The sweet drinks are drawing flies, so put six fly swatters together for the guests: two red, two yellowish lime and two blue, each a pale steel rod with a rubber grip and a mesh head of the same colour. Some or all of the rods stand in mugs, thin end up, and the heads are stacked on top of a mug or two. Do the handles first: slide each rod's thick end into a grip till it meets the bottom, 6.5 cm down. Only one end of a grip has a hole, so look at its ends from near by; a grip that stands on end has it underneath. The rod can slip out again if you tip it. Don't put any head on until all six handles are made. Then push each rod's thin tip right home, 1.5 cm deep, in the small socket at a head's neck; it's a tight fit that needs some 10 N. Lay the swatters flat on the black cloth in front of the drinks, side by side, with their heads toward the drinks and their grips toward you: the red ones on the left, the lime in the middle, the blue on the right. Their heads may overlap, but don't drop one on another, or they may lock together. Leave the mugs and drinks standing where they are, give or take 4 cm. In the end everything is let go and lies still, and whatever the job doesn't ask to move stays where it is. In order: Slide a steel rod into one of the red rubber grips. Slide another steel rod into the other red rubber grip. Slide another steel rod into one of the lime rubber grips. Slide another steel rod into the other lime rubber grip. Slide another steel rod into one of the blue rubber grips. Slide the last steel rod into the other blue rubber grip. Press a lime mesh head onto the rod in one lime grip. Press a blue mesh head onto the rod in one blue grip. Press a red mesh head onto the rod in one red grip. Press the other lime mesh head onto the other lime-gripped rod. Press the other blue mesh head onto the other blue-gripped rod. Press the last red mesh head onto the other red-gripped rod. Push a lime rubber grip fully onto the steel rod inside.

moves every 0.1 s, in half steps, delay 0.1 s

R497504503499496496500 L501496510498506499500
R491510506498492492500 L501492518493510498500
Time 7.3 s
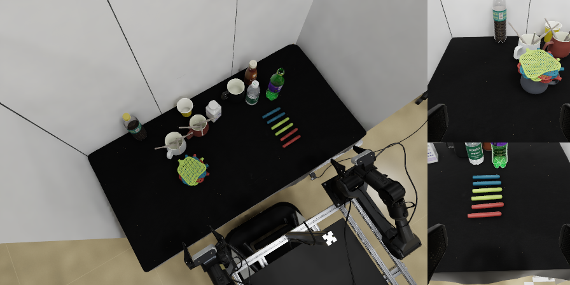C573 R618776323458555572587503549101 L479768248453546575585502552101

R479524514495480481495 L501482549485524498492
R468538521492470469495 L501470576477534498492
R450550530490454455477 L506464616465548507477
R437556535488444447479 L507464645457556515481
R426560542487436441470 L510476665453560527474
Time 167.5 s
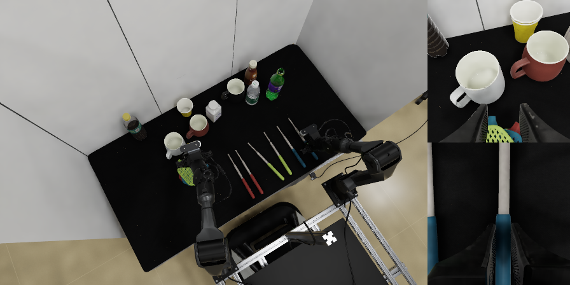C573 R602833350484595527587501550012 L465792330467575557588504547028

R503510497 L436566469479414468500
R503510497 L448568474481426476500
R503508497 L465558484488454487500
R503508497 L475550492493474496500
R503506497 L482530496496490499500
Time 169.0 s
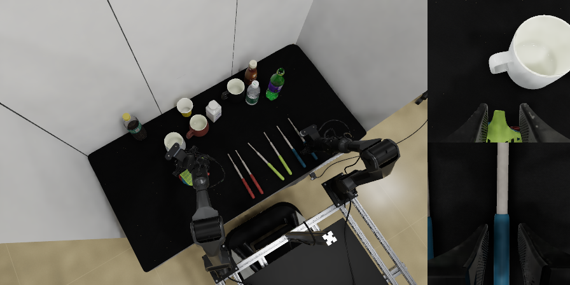C573 R602835350484595527587501550026 L455806326458585531558498581028

hold
hold
R500500500500498500473
R500500500500498500473
R500496500500500500486
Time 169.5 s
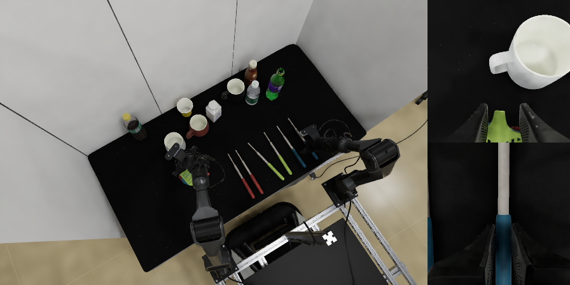C573 R602835350484595527587501550012 L455806326458585531558498581028

R502492499500500500488
R502472499500500500488
R500452500502500499488
R490436517524498512490
R483432531547496523490
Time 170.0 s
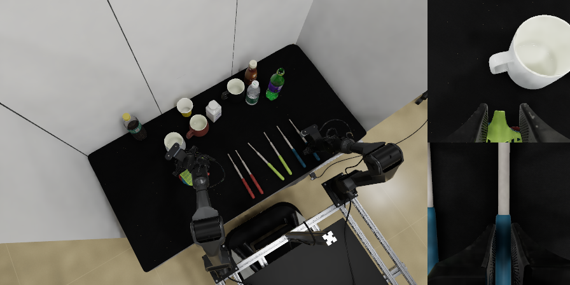C573 R603830349485595526587501549012 L455806326458585531558498581028

R470426551567496534490
R459418564577498542490
R449396588581502547490
R441378600583506551490
R439364607581504549490
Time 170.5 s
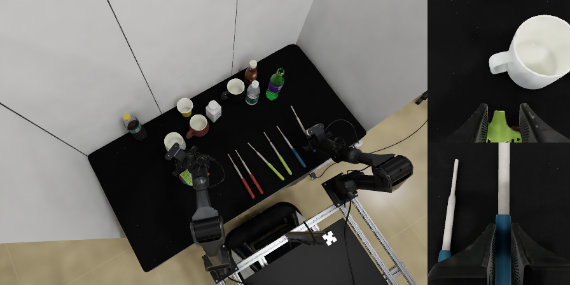C573 R596816360464568563587500550012 L455806326458585531558498581028

R442360604579504548490
R451370589568502540490
R458376577561500536490
R468404552546498527490
R478426535536498520490
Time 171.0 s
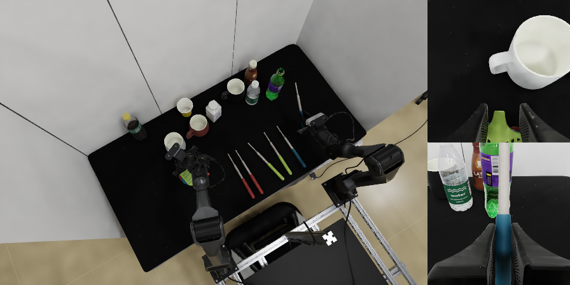C573 R587797377454529584587500548012 L455806326458585531558498581028

R486450518524498514490
R490462511517498510490
R493468506512498507490
R495472505510498506490
R495474503510498506490
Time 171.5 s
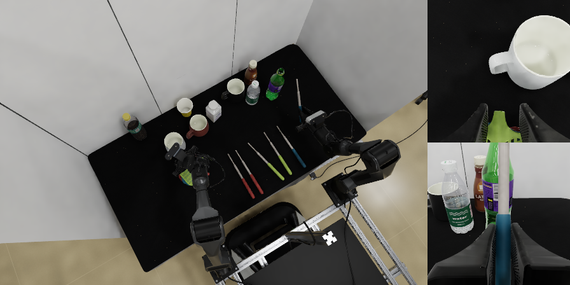C573 R586794379452522585587500549012 L455806326458585531558498581028

R495474503510498506490
R497476503508500506490
R499482502505500505490
R499488502
R500492500
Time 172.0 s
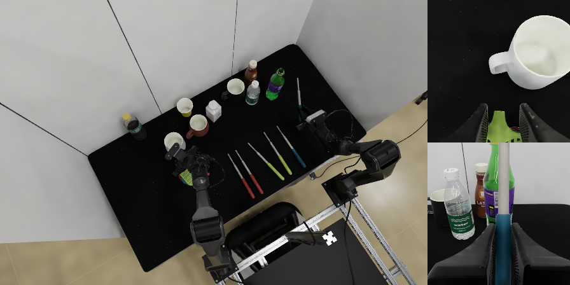C573 R586791379451518586587500549012 L455806326458585531558498581028

R500496500
hold
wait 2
R503510495495500497490
R506520490490500494490
R516548473478500485490
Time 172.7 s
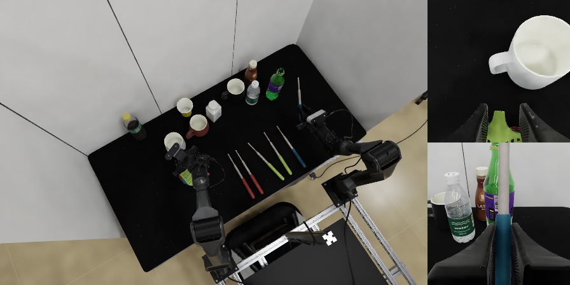C573 R586790379451517586587500549012 L455806326458585531558498581028

R524576459465500476490
R536610433448498466490
R544630414436496459490
R547636401426494455490
R547632395422494454490
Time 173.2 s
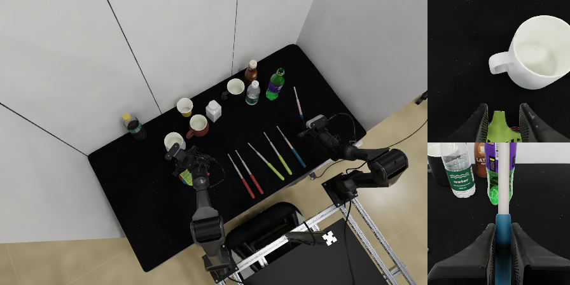C573 R591807368457551574586500550012 L455806326458585531558498581028

R548618401422496454490
R550602408422498454490
R545578428429502459490
R543564441434504461490
R532562456451504471490
